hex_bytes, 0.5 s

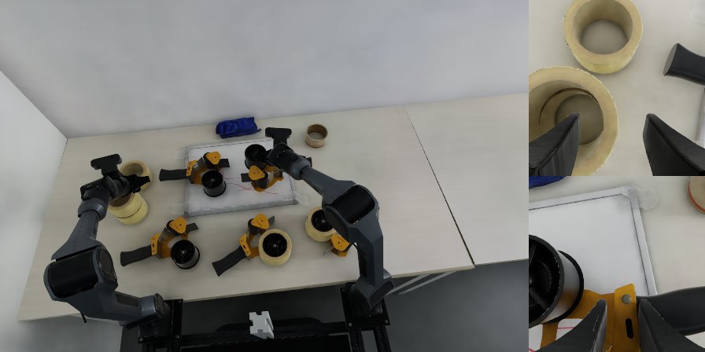R 34 873 570, 3 86 51, 100 1 -8, 23. L -449 844 451, -15 88 45, 95 0 30, 46. Camera 1001, -2 87 50, 100 2 0

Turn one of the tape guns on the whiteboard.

7758028DC7F8801803FFF80080080080080080089F
